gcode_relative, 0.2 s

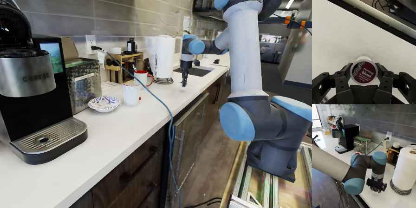R 515 -400 51, 0 -1 -100, -44 90 -1, 44. Camera 124 636 378, 45 -79 -41, -85 -52 6

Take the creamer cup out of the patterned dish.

G91 G1 X-0.4 Y-0.7 Z-1.7 A0.0 B0.0 C0.0 S4.2
